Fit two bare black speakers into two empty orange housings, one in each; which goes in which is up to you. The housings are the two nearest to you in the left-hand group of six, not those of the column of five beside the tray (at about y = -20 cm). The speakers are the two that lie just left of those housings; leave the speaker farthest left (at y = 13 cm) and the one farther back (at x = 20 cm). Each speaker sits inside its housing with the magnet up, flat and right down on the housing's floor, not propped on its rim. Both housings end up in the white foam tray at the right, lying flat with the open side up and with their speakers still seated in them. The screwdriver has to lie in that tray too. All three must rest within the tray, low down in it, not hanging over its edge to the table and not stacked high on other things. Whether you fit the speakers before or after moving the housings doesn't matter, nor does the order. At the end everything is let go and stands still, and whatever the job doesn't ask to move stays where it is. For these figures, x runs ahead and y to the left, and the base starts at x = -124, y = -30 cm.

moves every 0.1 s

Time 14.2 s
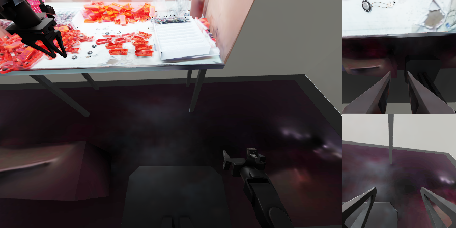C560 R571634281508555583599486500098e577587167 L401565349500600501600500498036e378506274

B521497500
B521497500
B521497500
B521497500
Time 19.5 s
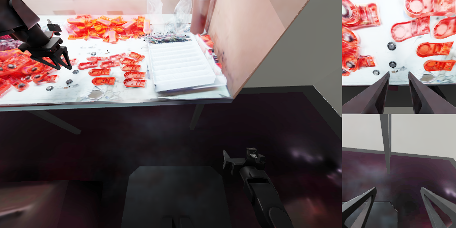C560 R570632281506555584599486502098e579585167 L394574345500600501600500500042e377505270

L489514495
L489515493
L491513493e500497499
L492511493499497500500e501495500
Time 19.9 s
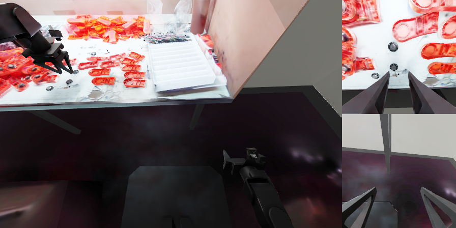C560 R570632281506555584599486502098e579585167 L392580343500600500600500501042e377505270

L491509494
L495503498
L494504498
L494505497
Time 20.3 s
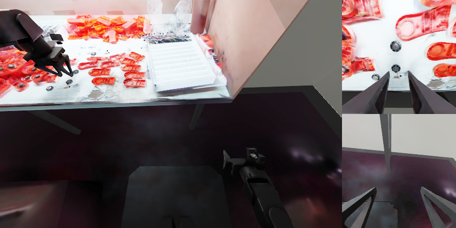C560 R570632281506555584599486502098e579585167 L391581343499600501600501501042e377505271

L494504497
L495502497e500497499
L496501498
L495501497
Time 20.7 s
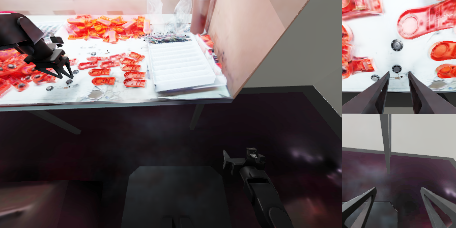C560 R570632281506555584599486502098e579585167 L390583342500600500600500502042e377505271

L497498500
L497499500
L497499500
L497499500
L497499500
L497499499
L498499499
L498499499
L498499499
L498499499
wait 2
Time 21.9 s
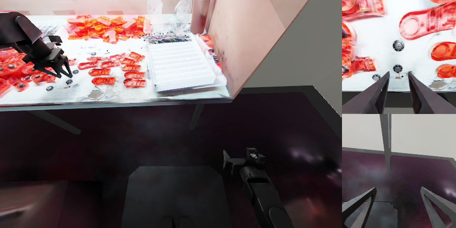C560 R570632281506555584599486502098e579585167 L389582342500600500600500502042e377504270

hold
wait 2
L499505499
L499508499
L498511497
